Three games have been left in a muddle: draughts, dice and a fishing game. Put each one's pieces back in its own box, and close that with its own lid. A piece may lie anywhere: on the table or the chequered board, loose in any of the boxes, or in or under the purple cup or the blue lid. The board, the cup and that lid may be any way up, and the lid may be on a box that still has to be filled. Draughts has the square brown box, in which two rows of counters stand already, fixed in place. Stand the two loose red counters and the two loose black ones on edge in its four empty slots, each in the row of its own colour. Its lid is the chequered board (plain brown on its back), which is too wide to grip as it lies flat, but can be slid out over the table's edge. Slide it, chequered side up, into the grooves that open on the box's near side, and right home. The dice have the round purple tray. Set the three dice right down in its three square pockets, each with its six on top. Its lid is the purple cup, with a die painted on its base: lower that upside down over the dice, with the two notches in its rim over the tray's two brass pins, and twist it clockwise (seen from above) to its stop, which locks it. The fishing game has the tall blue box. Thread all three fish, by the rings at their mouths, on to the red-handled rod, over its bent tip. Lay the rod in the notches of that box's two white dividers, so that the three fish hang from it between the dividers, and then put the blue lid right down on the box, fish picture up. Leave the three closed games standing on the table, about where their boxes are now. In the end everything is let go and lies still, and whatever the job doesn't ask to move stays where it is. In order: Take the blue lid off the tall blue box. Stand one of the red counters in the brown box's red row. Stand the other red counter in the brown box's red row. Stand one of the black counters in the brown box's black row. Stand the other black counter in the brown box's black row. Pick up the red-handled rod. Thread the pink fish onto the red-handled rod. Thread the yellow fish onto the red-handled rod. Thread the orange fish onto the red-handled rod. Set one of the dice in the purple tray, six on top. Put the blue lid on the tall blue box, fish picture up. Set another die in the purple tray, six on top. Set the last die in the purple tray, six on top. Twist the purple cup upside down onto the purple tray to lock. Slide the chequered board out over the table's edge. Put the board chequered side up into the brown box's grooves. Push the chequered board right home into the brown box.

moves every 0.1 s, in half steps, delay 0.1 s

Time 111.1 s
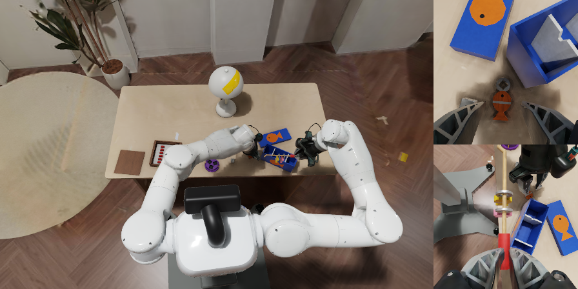C562 R586760374467594511505491599012e621705290 L550809401532593516553497415039e469720348

L504514500502508504500e524484497
Re500488500 L500512506506510506500
Re500488500 L502512504504508504500
R502502498 L502508500
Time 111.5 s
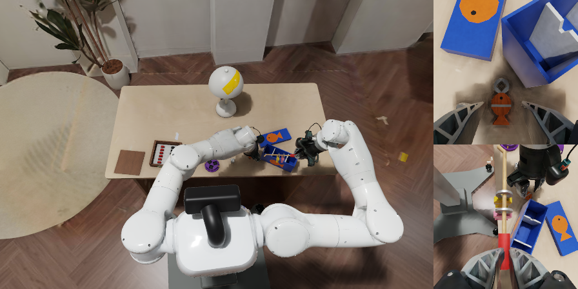C562 R586760374467594511505491599012e621705290 L550811401530594517548501412039e472719348

hold
hold
hold
hold
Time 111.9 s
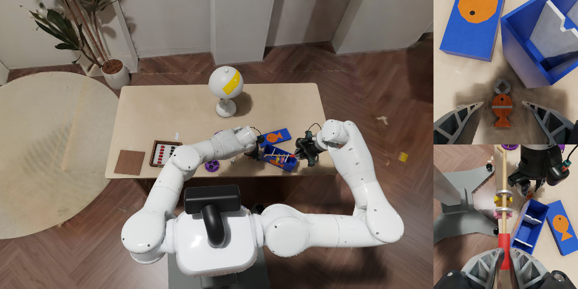C562 R586760374467594511505491599012e621704290 L550811401530594517548501412039e473719347

hold
hold
hold
L500508500
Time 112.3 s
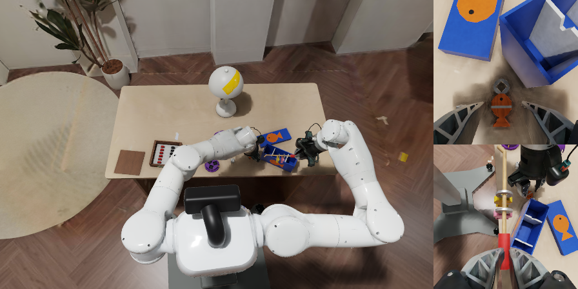C562 R586760374467594511505491599012e621704290 L550812401530594517548501412039e473719347

L500514502
L498516502
L498512502
L500512500
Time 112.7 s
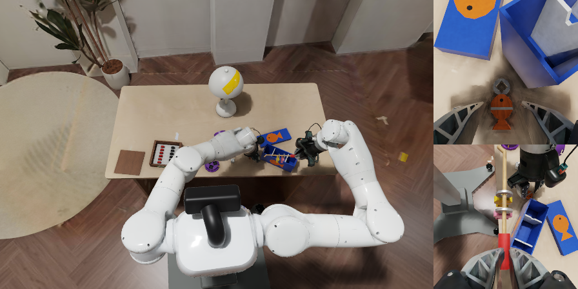C562 R586760374467594511505491599012e621704290 L550814402530594517548501412039e475720346

L502514500
L502514500
L500508502
L500502500
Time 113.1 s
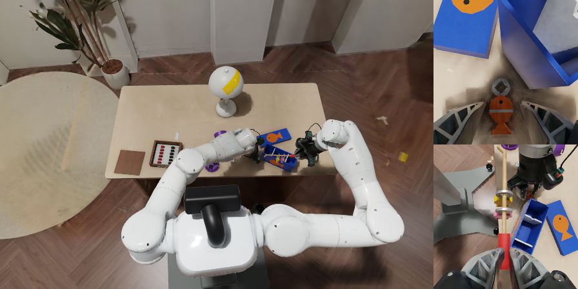C562 R586760374467594511505491599012e621704290 L550816402530594517548501412039e476722345

hold
hold
L498498500500500500475
L498498500500500500475
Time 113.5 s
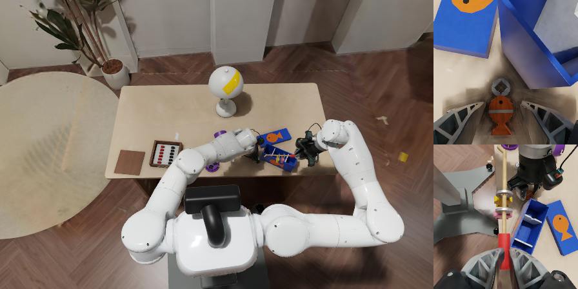C562 R586760374467594511505491599012e621704290 L551816401530594517547501412029e476722345

L498498502500500500486
L498498504500500500491
L498498504500500500491
L500498502500500500491
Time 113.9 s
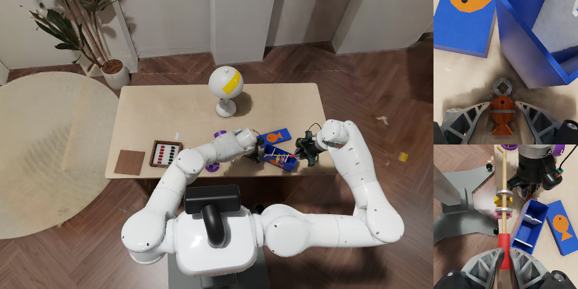C562 R586760374467594511505491599012e621704290 L550816401530594517547500412025e475721346

hold
hold
L500474500502500496490
L500448500504500492490
L498442494509500479490
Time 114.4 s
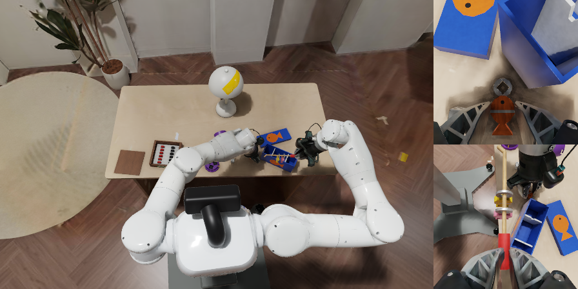C562 R586760374467594511505491599012e621704290 L550811402532593518548501412025e469720347

L499448484516502469490
L494458474516502467490
L498456468514504465490
L494460468514502465490
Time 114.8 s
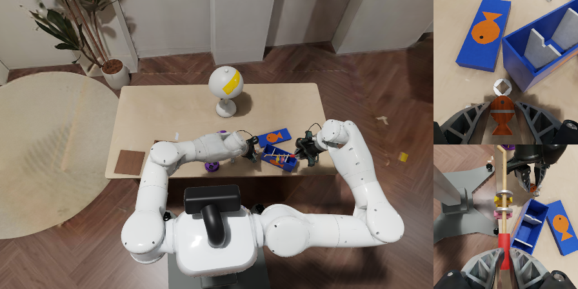C562 R586760374467594511505491599012e621704290 L549800399555578531547501412025e448719350

L490464467516502467490
L492464463516502467490
L490466465514502465490
L488470465514502467490
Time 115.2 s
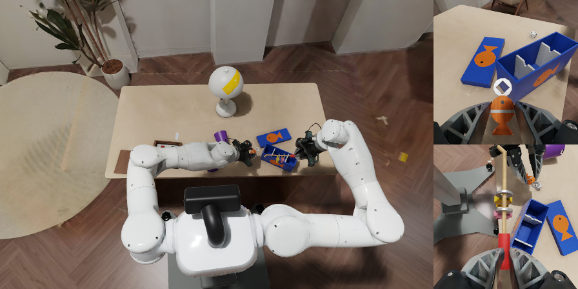C562 R586760374467594511505491599012e621704290 L547792395571560538547501412025e434721347

L486472465514500467490
L488470463514500467490
L486474463514500467490
L490472465514502467490
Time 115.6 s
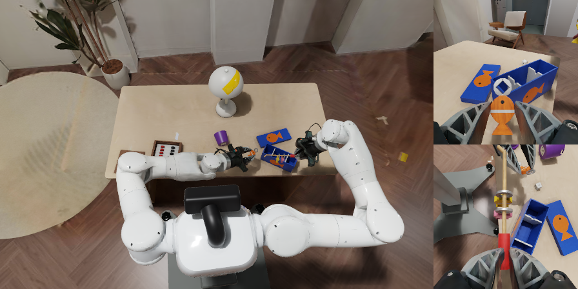C562 R586760374467594511505491599012e621704290 L545784388584532544546501411025e423727341

L488474465514502469490
L488472465514500467490
L488474465514500467490e482542467
L490476465514500469490
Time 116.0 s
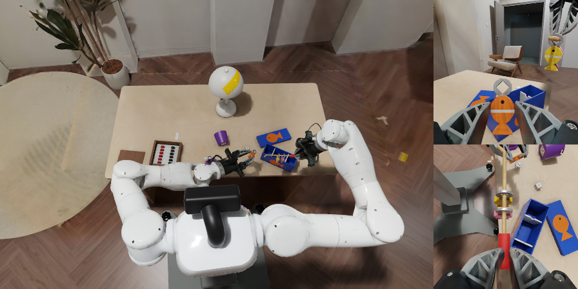C562 R586760374467594511505491599012e621704290 L543776382589505545545501411025e419733336

L492472471514498467490
L494470470514500467490
L496472468514500467490
L506470470516500467490
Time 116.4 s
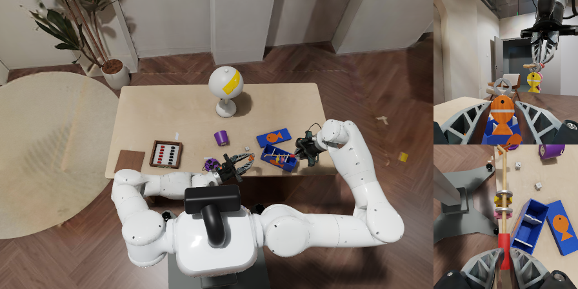C562 R586760374467594511505491599012e621704290 L542769375587478544545501411025e421741331

L514474473514500469490
L511486485507498480490e522546471
L516498495503498490490e518538473
L520502501500498494490
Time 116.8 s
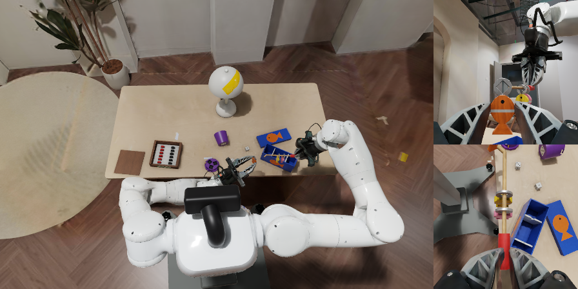C562 R586760374467594511505491599012e621704290 L545766373584465542545501411025e425748328

Re500490500 L524498497
Re500488500 L520498497500500496490
R500504498 L516500499e515524483
L516500499500500496490e513526479
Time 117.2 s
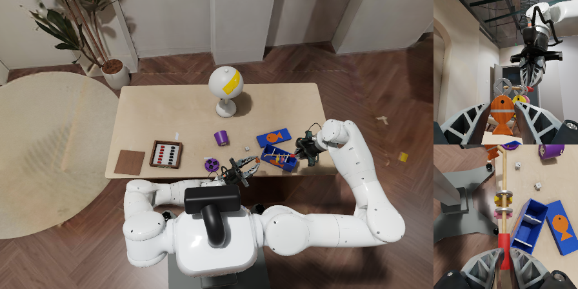C562 R586760374467594511505491599012e621703290 L549766372583463541545501411025e428751326

L514500501
L516498499500500496490
L510498499
L504500498e505512486
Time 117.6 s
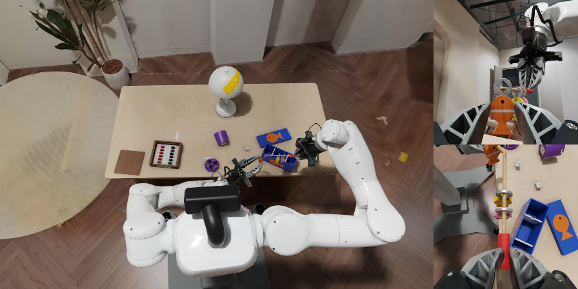C562 R586760374467594511506491599012e621703290 L551766372583461541545500410025e431754324

Le501512486
hold
hold
hold
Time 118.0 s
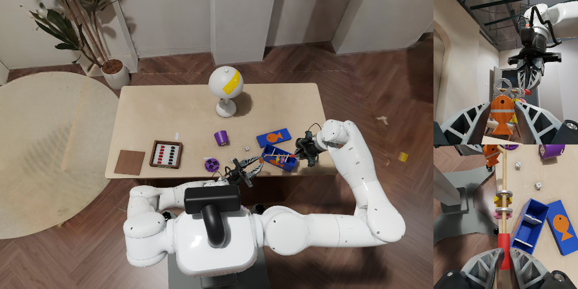C562 R586760374467594511505491599012e621703290 L551766372582461541545500411025e431755323

hold
L504502504500500504490
L508502506498500506490
L508498506498500504490
L508496504498500504490
L512496507e502508492
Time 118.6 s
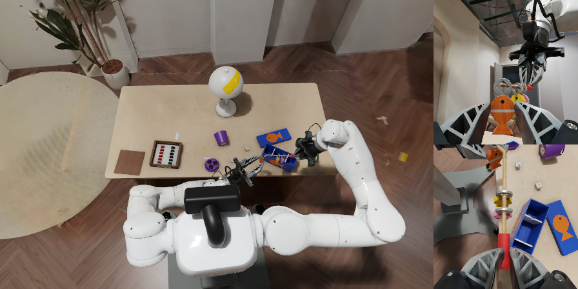C562 R586760374467594511505491599012e621703290 L553767373584466543545500411025e431755323

L514494507e509512490
L513498509498506498490
L513498509500512500490
L511494511502518500490
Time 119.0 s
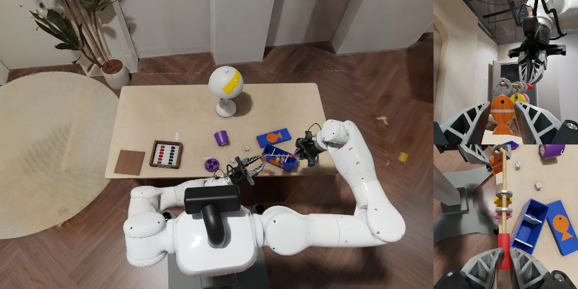C562 R586760374467594511505491599012e621703290 L555767375586466539541499409025e433755324

L512496509502522498490
L516496505502526500490e521496513
L520498503502528500490e525498512
L526496504500526498490
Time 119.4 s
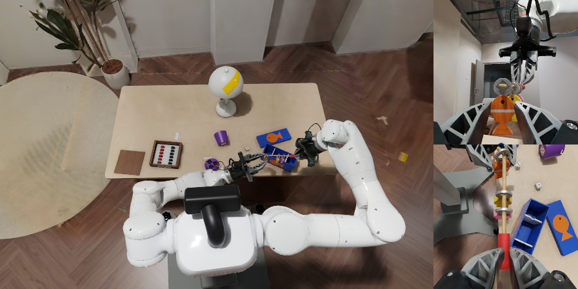C562 R586760374467594511505491599012e621703290 L558767375592466520521499402025e437752328

L530496504502524500490
L530494502502522500490
L516496505502512500490e528506500
L514498505502506500490e522510493
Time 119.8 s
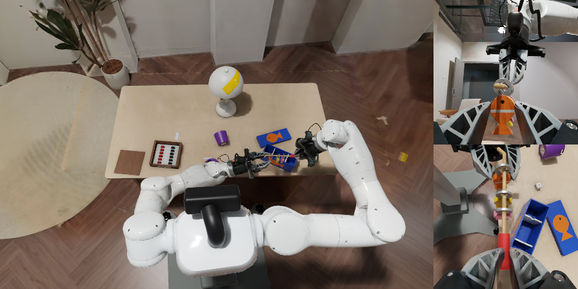C562 R586760374467594511505491599012e621703290 L563766375594466508508501400025e443752330

L514500503498504498490
L518498499500506498490
L516500499500508498490
L516498501500508498490
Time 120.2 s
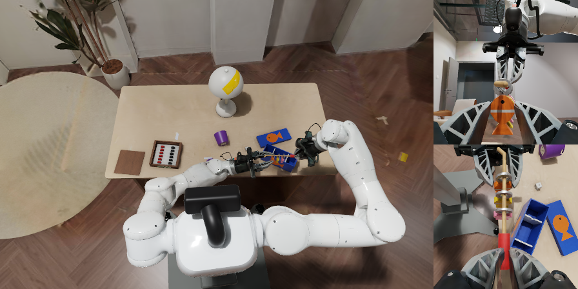C562 R586760374467594511505491599011e621703290 L565767375594465504504500400025e448753330

L516496501500506500490
L510496501
L504496500e506506494
Le504506494
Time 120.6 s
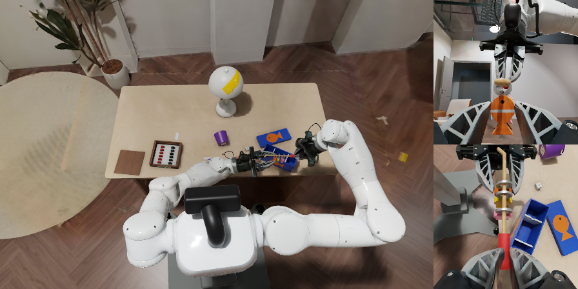C562 R586760374467594511505491599012e621703290 L567767375594466501501500400025e451753330

L502496500
hold
hold
hold
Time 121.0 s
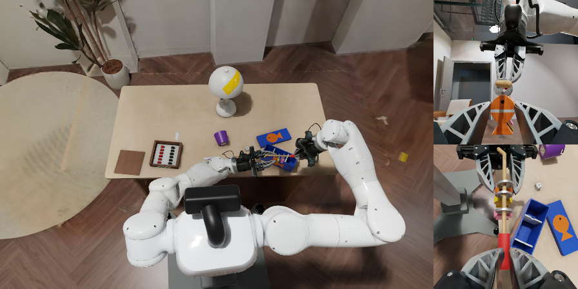C562 R586760374467594511505491599012e621703290 L567767375594465501501500400025e451753330

hold
hold
L500500500500500500516
L500500500500500500516
L500500500500500500511
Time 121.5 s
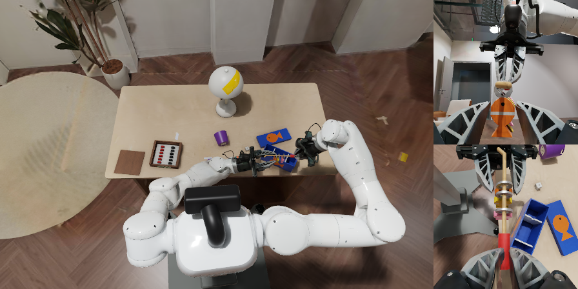C562 R586760374467594511505491599012e621703290 L567767375594465501501500400039e451753330

hold
hold
hold
R530500498 L472500500
R560500496 L444500503
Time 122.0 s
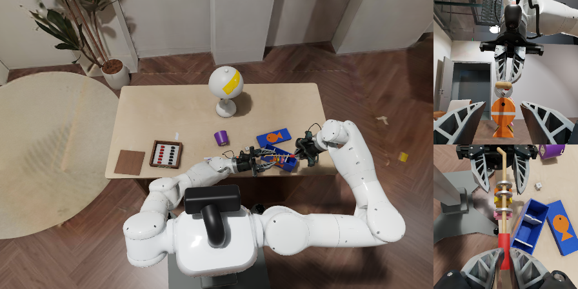C562 R588760374467594510504491599012e621703290 L566766374594465501501500400040e449753330

R554500497 L449502507
R535520520500518502490 L451506509501502510500
R530540540500532502490 L441510509501504520500
R523538525498524502490 L447510513503500518500
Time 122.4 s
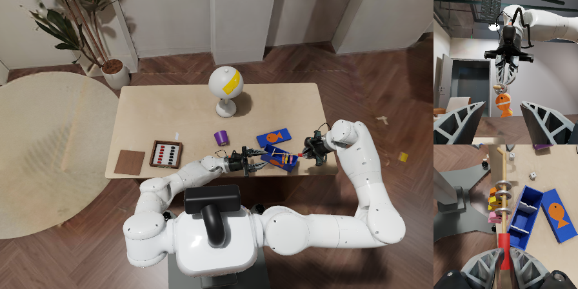C562 R597764378467593515517490598012e621703290 L554769376596472500500500400040e439751330

R503540524498520500490 L459514510503502518500
R490550535500528500490 L461524510503504524500
R486552529498524502490 L457524519503502524500
R489560517498522502490 L459526520503502524500
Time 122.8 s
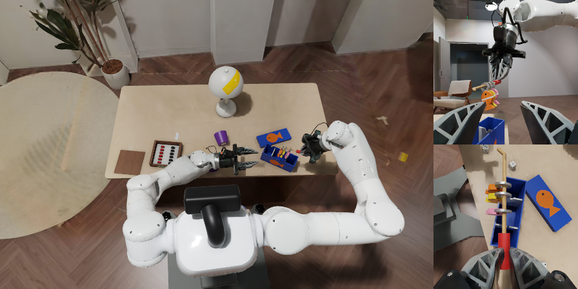C562 R595773385469593522535490593012e621701294 L545774379599489498498501400040e429746331

R493568518498526500490 L457532517502504528500e470478504
R494562508496520500490 L459528518503502524500
R496532500498508500490 L459526524503502524500
R500512498 L452538525502504530500
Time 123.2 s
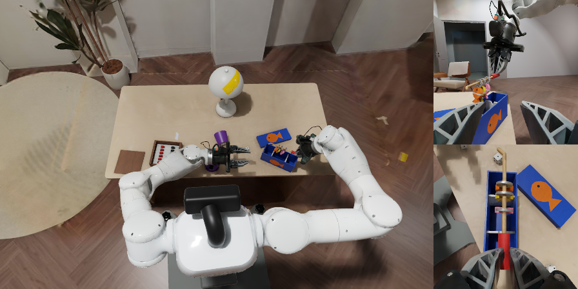C562 R594782387472593524545491589012e620701296 L537781383600508495495501400040e424742333

R502504498 L463528522503502522500
R502504498 L465532522503500522500
L459546522502502530500
L463534522503502522500
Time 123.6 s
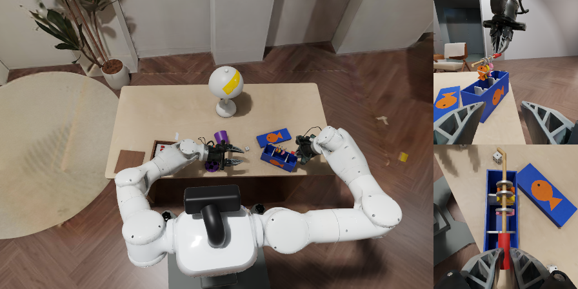C562 R594782387472593524545491589012e620701296 L531788386597524494494501400040e422738335

L465534522503502522500
L461548524502504532500
L471532520503502524500
L477530519503502520500
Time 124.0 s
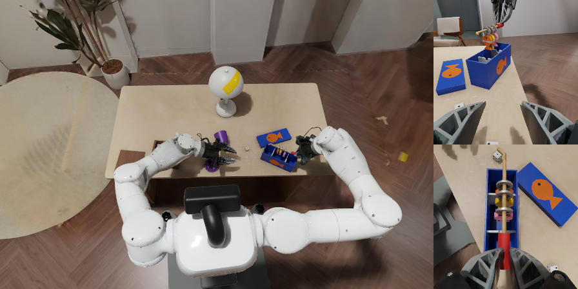C562 R594782387472593524545491589012e620701296 L524796391590542493491502400040e423734337

L475542515501502522500
L477538517501502522500
L485522511501502514500
L496520508501502510500
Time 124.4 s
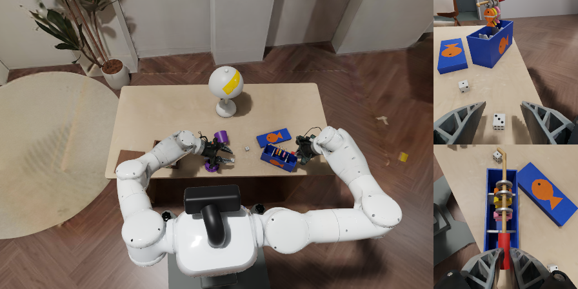C562 R594782387472593524545491589012e620701296 L520802393585552492490501401040e425733339

L498524506501500510500
L500524502502500508500
L500518504502500508500
L500516504500500508500
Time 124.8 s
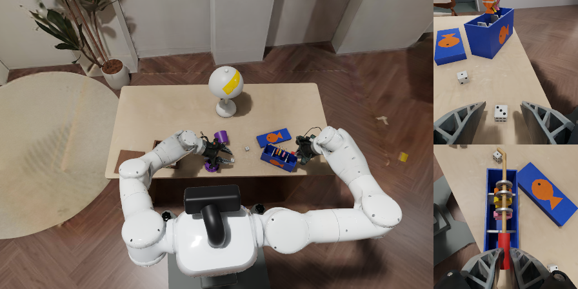C562 R594782387472593524545491589012e620701296 L520807393581558492490500401040e427732340

L500514504502502506500
L498516504502502506500
L500516504
L500510504500500504500
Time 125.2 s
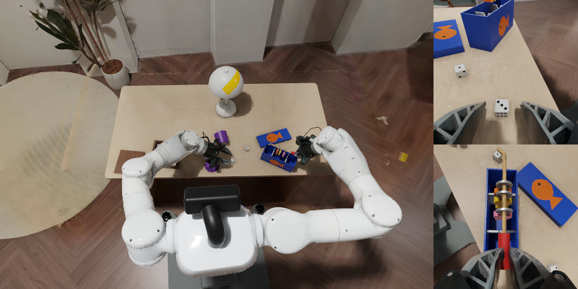C562 R594782387472593524545491589012e620701296 L520809394579560491489501401040e429733341

L498504502
hold
hold
hold
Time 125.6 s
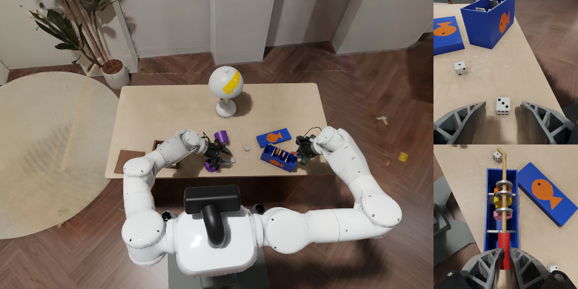C562 R594782387472593524545491589012e620701296 L520810394579561491489500401040e430733341

R498516500502500504490
R498534500504500506490
R502552496
R502554496
R500536496
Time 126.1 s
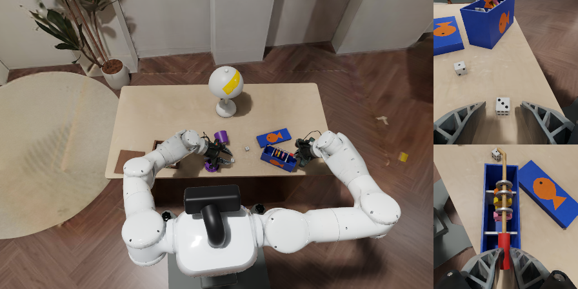C562 R594790388469591526546490588012e620701298 L520810394579561491489500401040e430733341

R500530496
R500528500
R500530496
R500524498
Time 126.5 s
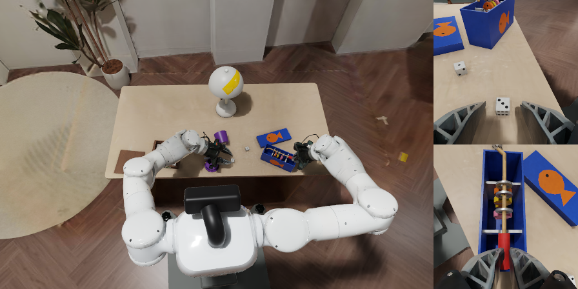C562 R594797387469591526546490588012e620701301 L520810394579561491489500401040e430733341

R500514498
R500512500
R498512500
R498516498
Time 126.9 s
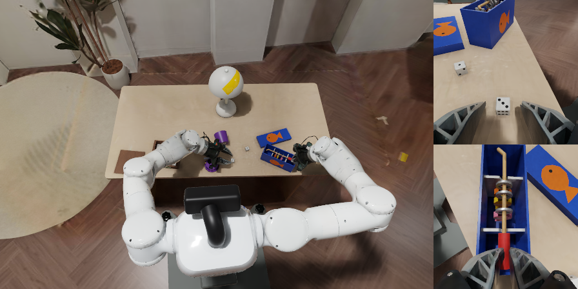C562 R594799387469592526546490588012e619701302 L520810394579561491489500401040e430733341

R500516500
R500514500
R500508500
hold
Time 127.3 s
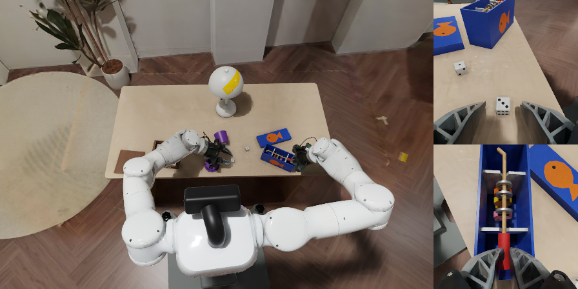C562 R594802387469592526546490588012e619701304 L520810394579561491489500401040e430733341

hold
hold
R498498500500500500514
R498498500500500500508
R500498500500500500505
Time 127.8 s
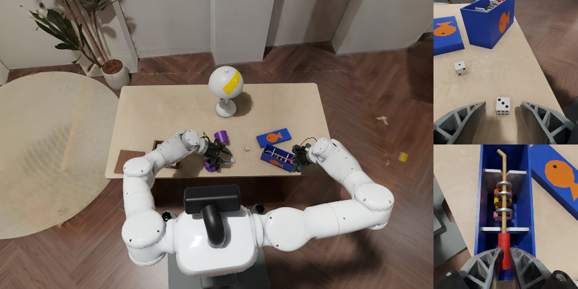C562 R594802387469592526545491589020e619701304 L520810394579561491489500401040e430733341

hold
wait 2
L504508498500500500491
L506512498502500500491
L508516496502502500494
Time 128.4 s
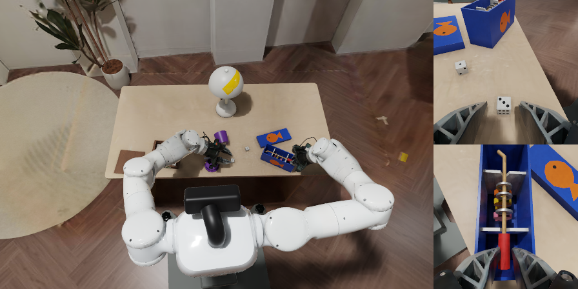C562 R594801387469592526546491588020e619701304 L520811394579561492489501401032e431733341

L508514494
L508514496
L508516496
L508514494
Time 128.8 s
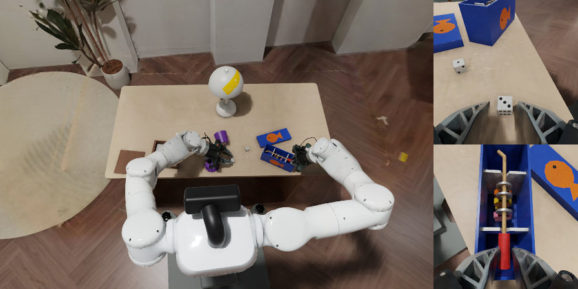C562 R594801387469592526546491588020e619701304 L522813395579561492489502401031e432734342

L504508494
L502504496
L502502496
L502502496
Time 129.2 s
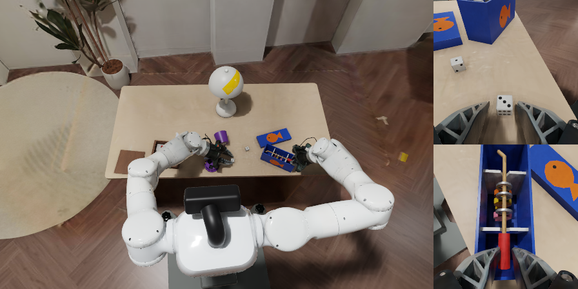C562 R594801387469592526546491588020e619701304 L522814394578562492489502401031e433734342

L502502496
hold
hold
hold
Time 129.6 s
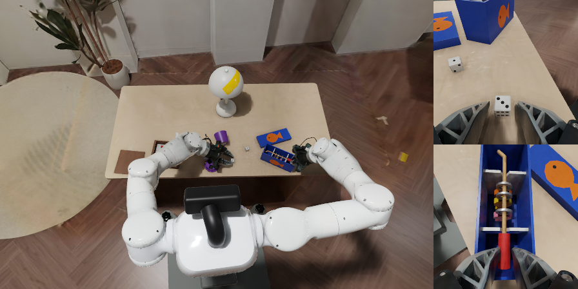C562 R594801387469592526546491588020e619701304 L522814394579561492488501401031e433735341

L500500500500500500478
L500500500500500500478
L500500500500500500488
L500500500500500500492
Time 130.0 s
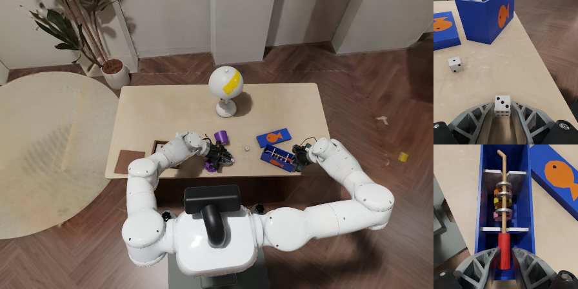C562 R594801387469592526546491588020e619701303 L522814394579561492488501401017e433734342

L500500500500500500492
L500500500500500500492
R502470498498496498500 L500476500502500504490
R506442496498494494500 L500452500504502508490
R494434528501484486500 L496450504511508519490
R479446549497476480500 L490464503516512527490
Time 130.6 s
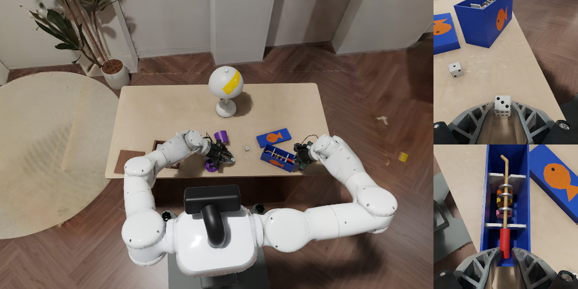C562 R595794387473594522540490591020e619700303 L522809393573568492486503401017e430730343

R480468541499482486500 L494478502511508519490
R483486543499484486500 L490482501509506519490
R481498553495478478500 L480486501512508527490
R477496545497482484500 L490482503511508519490
